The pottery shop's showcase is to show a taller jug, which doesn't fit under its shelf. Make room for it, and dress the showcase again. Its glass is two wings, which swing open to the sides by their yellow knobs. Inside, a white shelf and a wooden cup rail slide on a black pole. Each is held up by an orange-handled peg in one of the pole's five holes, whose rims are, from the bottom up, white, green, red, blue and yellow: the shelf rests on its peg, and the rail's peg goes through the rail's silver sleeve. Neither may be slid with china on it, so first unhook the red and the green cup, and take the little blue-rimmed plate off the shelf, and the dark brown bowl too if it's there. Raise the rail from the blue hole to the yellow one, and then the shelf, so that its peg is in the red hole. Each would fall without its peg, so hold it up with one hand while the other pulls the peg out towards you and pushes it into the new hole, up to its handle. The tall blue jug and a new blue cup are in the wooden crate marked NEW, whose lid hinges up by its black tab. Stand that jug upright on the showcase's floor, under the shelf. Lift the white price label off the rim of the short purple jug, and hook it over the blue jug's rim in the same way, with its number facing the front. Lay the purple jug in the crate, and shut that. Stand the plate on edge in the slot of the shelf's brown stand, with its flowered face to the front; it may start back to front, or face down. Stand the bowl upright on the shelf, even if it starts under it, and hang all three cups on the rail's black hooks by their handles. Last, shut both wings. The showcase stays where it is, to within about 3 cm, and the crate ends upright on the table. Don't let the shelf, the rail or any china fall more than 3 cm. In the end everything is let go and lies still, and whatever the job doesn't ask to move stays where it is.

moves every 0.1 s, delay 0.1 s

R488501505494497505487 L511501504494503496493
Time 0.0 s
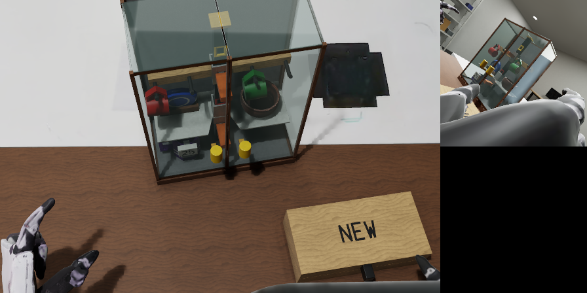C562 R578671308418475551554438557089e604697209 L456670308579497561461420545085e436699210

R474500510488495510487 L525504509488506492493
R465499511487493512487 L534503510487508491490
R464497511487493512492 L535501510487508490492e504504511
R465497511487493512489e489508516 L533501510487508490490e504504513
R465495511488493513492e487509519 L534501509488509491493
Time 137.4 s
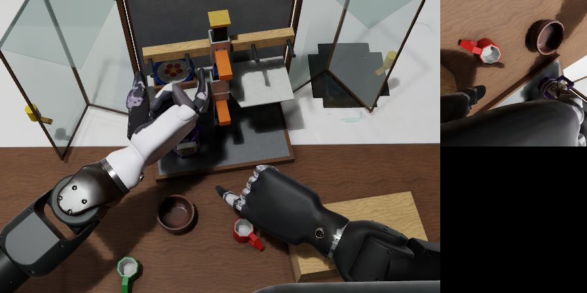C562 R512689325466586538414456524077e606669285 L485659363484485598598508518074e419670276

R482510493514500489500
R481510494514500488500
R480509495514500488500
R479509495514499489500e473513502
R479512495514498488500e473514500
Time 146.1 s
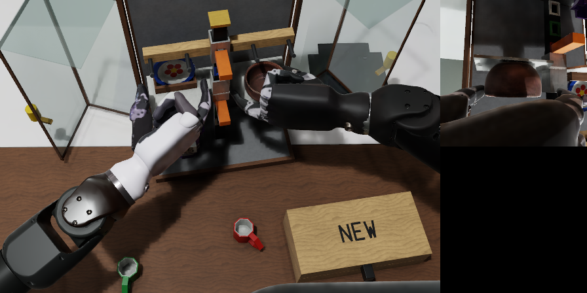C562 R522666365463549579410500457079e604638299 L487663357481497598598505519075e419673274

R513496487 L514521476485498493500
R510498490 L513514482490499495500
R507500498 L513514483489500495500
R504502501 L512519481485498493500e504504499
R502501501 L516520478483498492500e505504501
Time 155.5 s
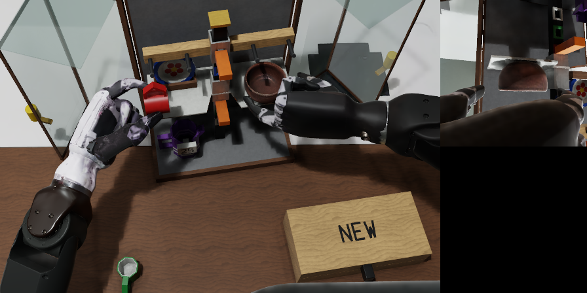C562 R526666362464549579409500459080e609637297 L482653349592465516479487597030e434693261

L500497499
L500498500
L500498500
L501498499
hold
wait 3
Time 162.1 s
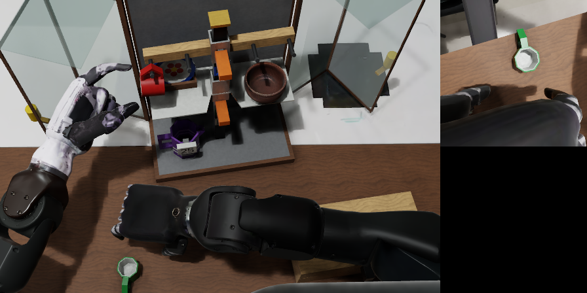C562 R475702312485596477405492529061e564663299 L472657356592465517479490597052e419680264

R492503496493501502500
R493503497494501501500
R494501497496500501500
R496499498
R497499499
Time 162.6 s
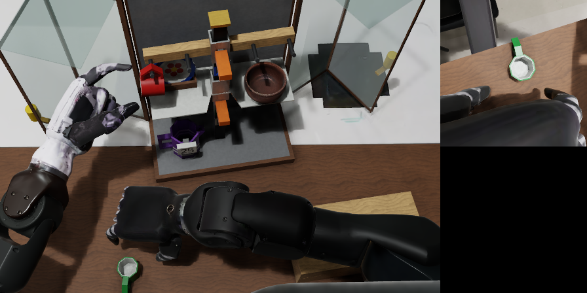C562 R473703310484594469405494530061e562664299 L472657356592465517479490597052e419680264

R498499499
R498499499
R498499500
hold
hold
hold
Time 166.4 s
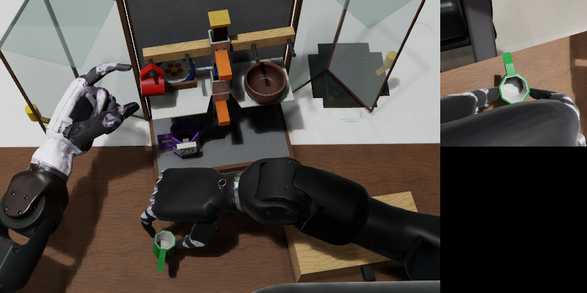C562 R485691312464580451408479534032e579665297 L472657356592465517479490597052e419680264

R539474524487509514490
R537475526487511513490
R532475523487512513490e529497492
R530476521487512513490e526497492
R528477521488512511490
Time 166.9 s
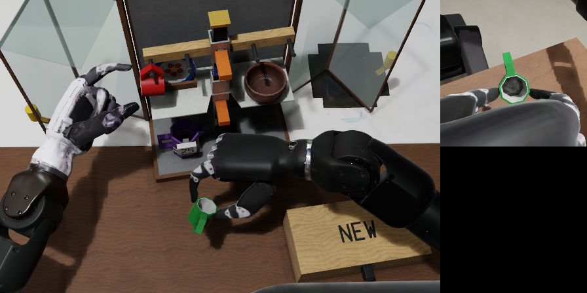C562 R501678322441555441421472554032e593665294 L472657356592465517479490597052e419680264

R526478521488513511490
R523479518487514511490
R521481517487514510490
R519482516488514509490
R517481515488515509490
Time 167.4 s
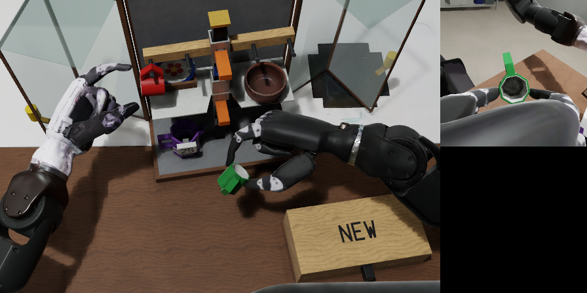C562 R511669331421531447440477576032e601666289 L472657356592465517479490597052e419680264

R515482514488515509490e508509489
R514483514488515508490e506509490
R511483513488515508490
R510483513488515508490
R509484513488515507490
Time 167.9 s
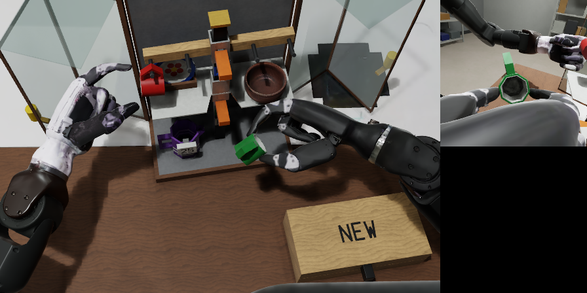C562 R517662339407510464464492593032e605668286 L472657356592465517479490597053e419680264

R508484513489515506490
R506484512489515506490e516479504
R505484512489515506490e526457510
R506487513490515501490
R506484515490515500490
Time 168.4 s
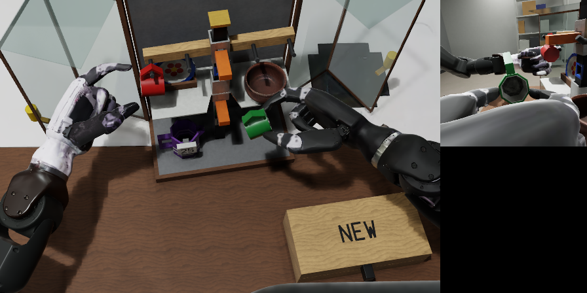C562 R520657346401494491490514599032e609660288 L472657356592465517479490597053e419680264

R502482513490514501490e506456515
R500482513490514501490
R500480514491514502490
R497480513490514502490
R497486507495508501490e494480509
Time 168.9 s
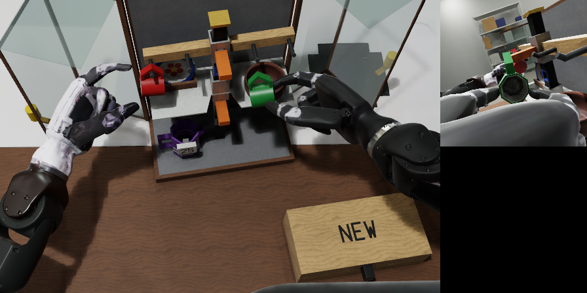C562 R521652354402491520515538591032e611645293 L472657356592465517479490597053e419680264

R497489502
R499495501
R500498501
R501498500
R501498500
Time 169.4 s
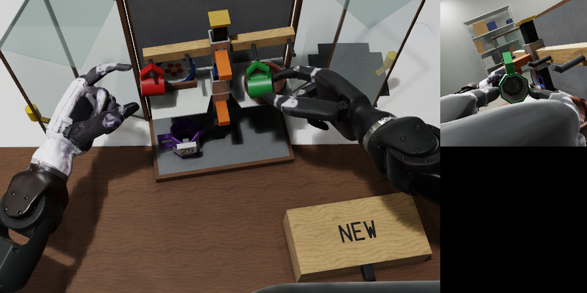C562 R520649354402491520516537591032e610641295 L472657356592465517479490597053e419680264

R500498501
hold
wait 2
R501500507
R501501514499499499490
R500501512e497484505
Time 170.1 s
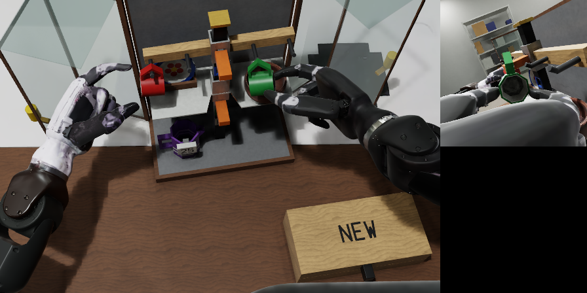C562 R521649357403491521517538591032e610640296 L472657356592465517479490597053e419680264

R498501510e497482505
R497502508
R499502510
R498503507
R498503505e497486504
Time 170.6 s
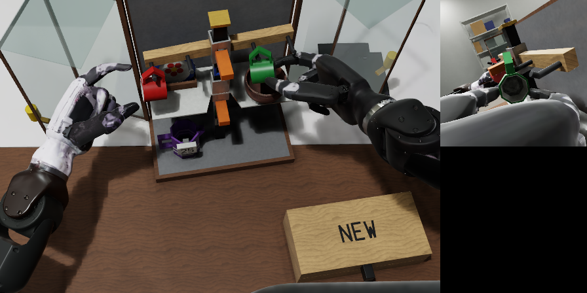C562 R521651362403492521517538591032e608636297 L472657356592465517479490597053e419680264

R497505503e497483504
R498506503
R499505503
R499504501
R499502500e499493501
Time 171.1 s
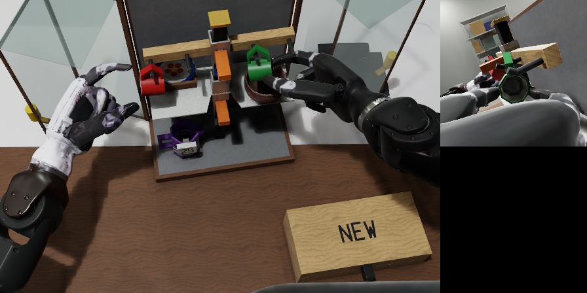C562 R520653363403492521517537591032e607632298 L472657356592465517479490597053e419680264

R498501499500499500531e499493501
R499500499500499499531
R499499499500499500516
R499500499500500500505
hold
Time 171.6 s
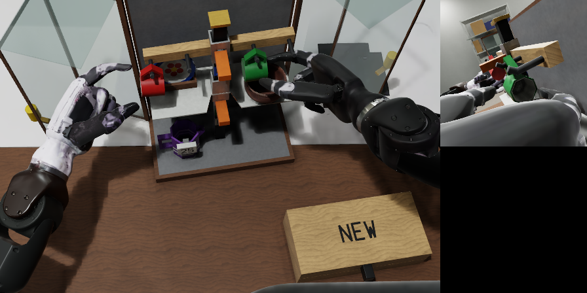C562 R520653363402492521516537591052e606631298 L472657356592465517479490597053e419680264

hold
hold
hold
hold
hold
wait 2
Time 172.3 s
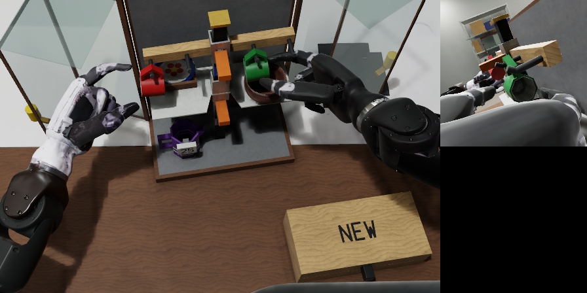C562 R520653363403492521517537591052e608631297 L472657356592465517479490597053e419680264

R514498496
R527495491
R534502486505497498500
R534512483509495497500e530499479
R529520482507495497500e525503481
R527523479508494495500
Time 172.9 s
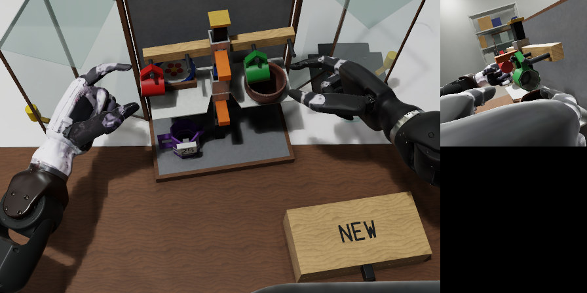C562 R532655356401493514512527596052e617631291 L472657356592465517479490597053e419680264

R525521477511493495500
R521520480508495496500
R521522479509496496500
R520521474513494495500
R516519480508496497500
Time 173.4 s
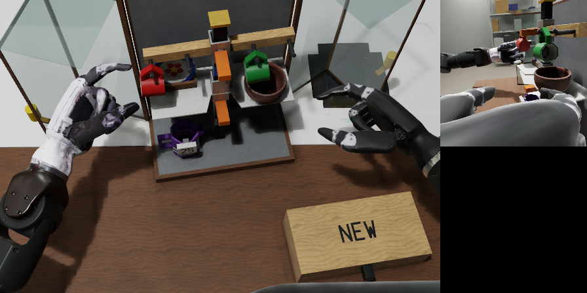C562 R541661345400499501501502600052e626635283 L472657356592465517479490597053e419680264

R517519480508497496496e514519479
R517518475515495494500e516522475
R520521471515495494495
R520524471514496493500
R517520473516497493494
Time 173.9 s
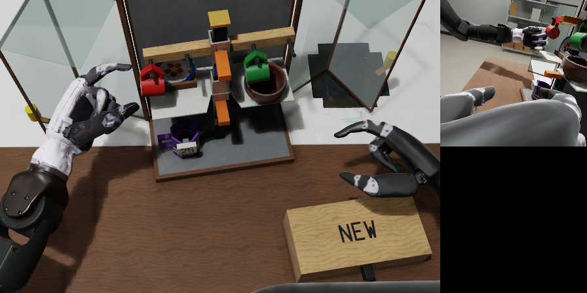C562 R548669333401509493491476597050e633642273 L472657356592465517479490597053e419680264

R515519473516497493495e511518474
R513520474515497492494e510518474
R513519475514497492500
R512517476515497491494
R511515477516497491495
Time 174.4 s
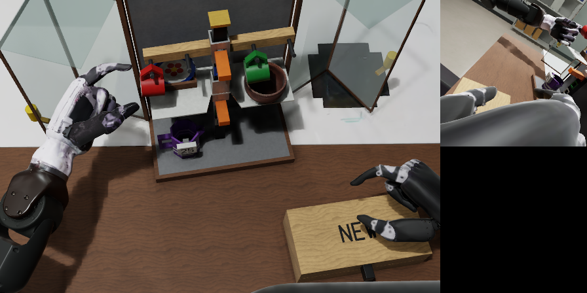C562 R553678320404527491478450584039e637647264 L472657356592465517479490597053e419680264

R509515479515498491494
R508515479515498490500
R507514481515498489495
R507514482515498489500
R506513483515497489494
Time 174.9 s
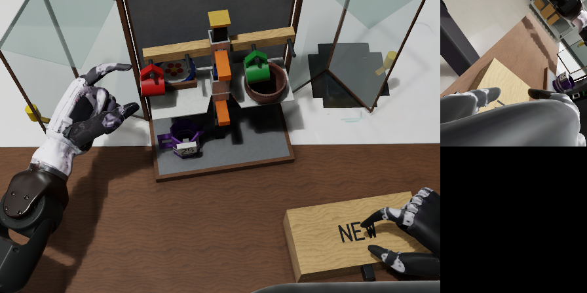C562 R556685309411545496463432564030e640648258 L472657356592465517479490597053e419680264

R505513484515497489500
R505513485515498489495
R504513486514499489500
R503509491508499493500
R502507492507499494500
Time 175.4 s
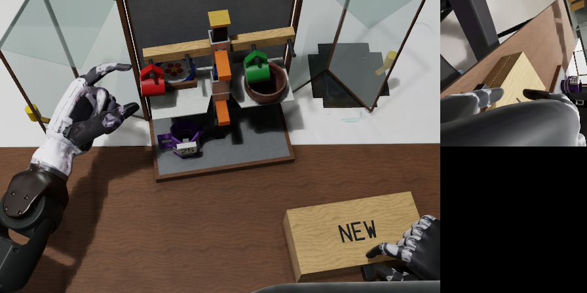C562 R558691302420560505449427545021e641649254 L472657356592465517479490597053e419680264

R503508493509499492500
R502508493508499493500
R502506495505499495500
R502506495505500495492
R502507495507500493492
